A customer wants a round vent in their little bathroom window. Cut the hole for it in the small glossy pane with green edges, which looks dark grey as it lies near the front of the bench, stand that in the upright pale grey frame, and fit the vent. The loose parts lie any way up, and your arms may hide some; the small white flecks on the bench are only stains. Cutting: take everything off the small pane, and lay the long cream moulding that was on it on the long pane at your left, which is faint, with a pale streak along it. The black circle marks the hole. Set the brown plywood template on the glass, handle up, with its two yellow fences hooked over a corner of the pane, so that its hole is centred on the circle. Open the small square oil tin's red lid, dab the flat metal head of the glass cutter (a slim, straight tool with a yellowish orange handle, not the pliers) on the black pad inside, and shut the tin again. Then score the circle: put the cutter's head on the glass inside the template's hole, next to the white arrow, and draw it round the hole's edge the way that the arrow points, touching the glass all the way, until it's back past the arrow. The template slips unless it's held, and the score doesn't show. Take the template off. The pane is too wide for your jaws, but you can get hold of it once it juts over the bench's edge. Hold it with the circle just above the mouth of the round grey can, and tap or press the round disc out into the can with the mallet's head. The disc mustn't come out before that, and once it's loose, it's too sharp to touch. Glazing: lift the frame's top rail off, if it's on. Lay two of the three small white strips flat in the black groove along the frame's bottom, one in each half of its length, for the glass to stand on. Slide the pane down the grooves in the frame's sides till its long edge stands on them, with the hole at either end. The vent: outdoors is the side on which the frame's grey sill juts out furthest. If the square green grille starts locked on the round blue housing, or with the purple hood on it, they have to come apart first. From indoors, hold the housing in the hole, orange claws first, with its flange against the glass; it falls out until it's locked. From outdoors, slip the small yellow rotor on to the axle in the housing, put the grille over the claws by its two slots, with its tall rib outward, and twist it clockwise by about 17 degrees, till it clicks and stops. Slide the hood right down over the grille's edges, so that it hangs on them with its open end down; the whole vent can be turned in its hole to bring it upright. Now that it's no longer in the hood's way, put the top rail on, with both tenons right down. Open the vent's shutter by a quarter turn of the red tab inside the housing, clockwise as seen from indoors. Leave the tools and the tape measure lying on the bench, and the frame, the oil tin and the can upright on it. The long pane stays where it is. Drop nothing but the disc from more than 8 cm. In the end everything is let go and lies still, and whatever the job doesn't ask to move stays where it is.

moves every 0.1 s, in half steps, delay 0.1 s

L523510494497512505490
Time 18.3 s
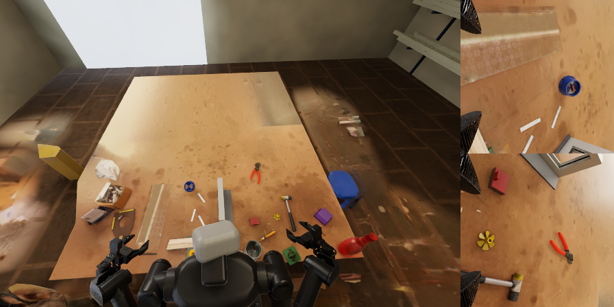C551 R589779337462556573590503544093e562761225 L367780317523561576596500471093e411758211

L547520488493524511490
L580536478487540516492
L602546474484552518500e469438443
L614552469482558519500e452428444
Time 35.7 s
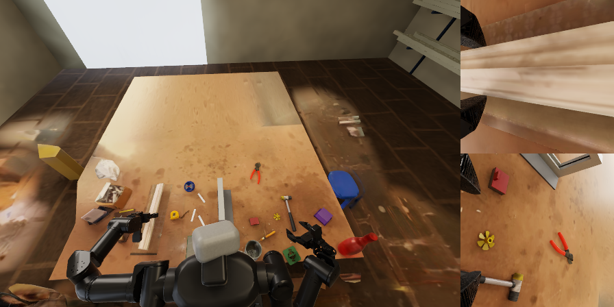C551 R589779336462556573590503544093e562761225 L356817364499587550400500499058e354714261

L500532503e508536501
L503520503e507528499
L503512503
L501502504
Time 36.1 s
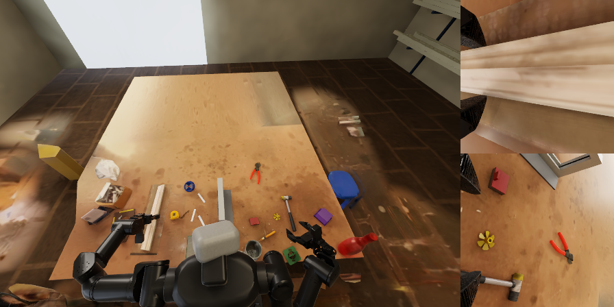C551 R589779336462556573590503544093e562761225 L356822363499587550400500499058e356720261

L501498504
L501496504500500500520
L501496504500500500520
L501496504502500499516
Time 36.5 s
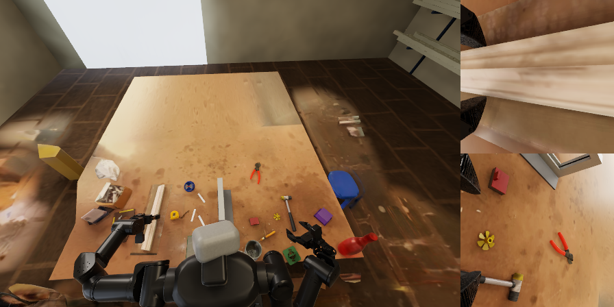C551 R589779336462556573590503544093e562761225 L356822364499587550400500498071e356720261

L500498503500500500507
hold
hold
hold
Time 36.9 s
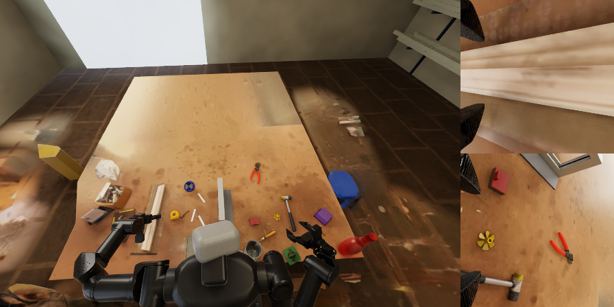C551 R589779336462556573590503544093e562761225 L356822364499587550400500498077e356720262

hold
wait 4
R484496518500504500467 L501486492
R467492535503506500467 L499472483
R434480564507508499473 L498450476
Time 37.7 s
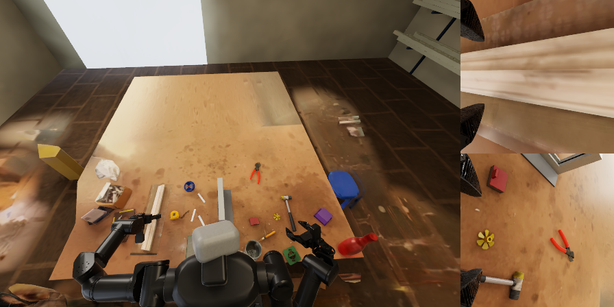C551 R586779340464556575591503542071e562762227 L356819363499587550400501498077e355716261

R418478582506514501489e495514525 L499438470
R401470594508512501500e502518537 L497444474
R398472590508512501500 L497460477
R396470594508512501500 L500484484
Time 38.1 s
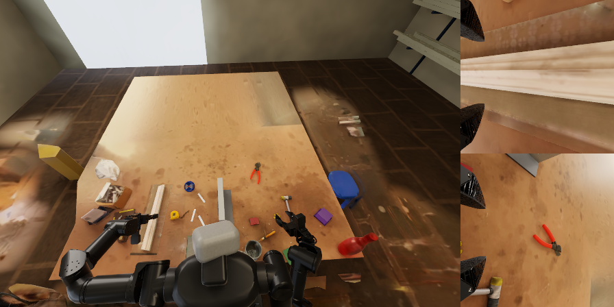C551 R571775357475554581596501529061e559766236 L356807359499586551400500498077e353703259

R395466596510512502500 L500500490
R393464597511512501500 L502506493
R392466595510512502500e461524598 L502504496
R382468583508510504500e451516592 L502502496
